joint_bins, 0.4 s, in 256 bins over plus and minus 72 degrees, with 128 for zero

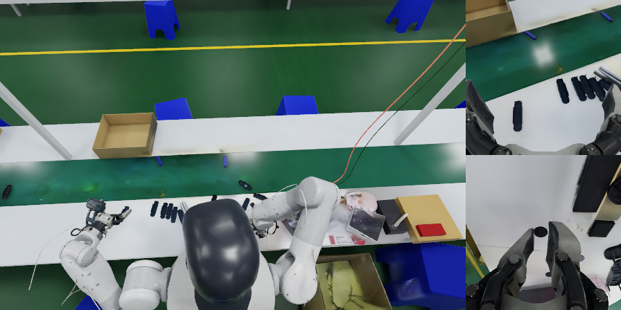R joints 37 -71 -72 -128 -6 -5 30, 263 -187 12, 0 0 -100, 100 8 0, 14. L joints 109 -73 -146 -119 19 -49 -66, 351 451 247, 90 -34 -28, -35 -94 0, 126. Camera -102 -30 1280, 56 -3 -83, -6 -100 0

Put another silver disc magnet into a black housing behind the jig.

134 129 129 126 131 124 129 17 128 128 128 128 128 128 128 255
